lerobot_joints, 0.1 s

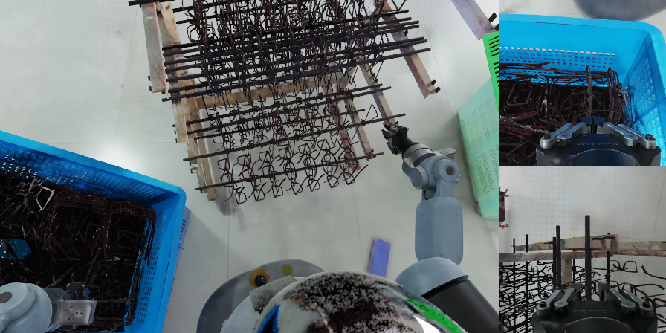R joints -76 69 68 102 118 -18 45, 435 -571 493, 79 -19 -59, -58 8 -81, 25. L joints 42 30 13 -133 -4 6 50, 229 415 581, 6 8 -99, -92 40 -3, 4. Camera 122 37 1389, 35 -13 -93, -35 -94 0
{"right_j1.pos": -75.8, "right_j2.pos": 69.4, "right_j3.pos": 68.3, "right_j4.pos": 101.8, "right_j5.pos": 117.5, "right_j6.pos": -18.5, "right_j7.pos": 44.7, "right_grip.pos": 24, "left_j1.pos": 42.5, "left_j2.pos": 30.3, "left_j3.pos": 12.8, "left_j4.pos": -132.8, "left_j5.pos": -3.9, "left_j6.pos": 5.5, "left_j7.pos": 49.9, "left_grip.pos": 4}

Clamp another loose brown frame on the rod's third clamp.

{"right_j1.pos": -75.8, "right_j2.pos": 69.4, "right_j3.pos": 68.3, "right_j4.pos": 101.8, "right_j5.pos": 117.5, "right_j6.pos": -18.5, "right_j7.pos": 44.7, "right_grip.pos": 25, "left_j1.pos": 43.1, "left_j2.pos": 28.7, "left_j3.pos": 9.3, "left_j4.pos": -130.8, "left_j5.pos": -5.1, "left_j6.pos": 4.2, "left_j7.pos": 52.8, "left_grip.pos": 0}
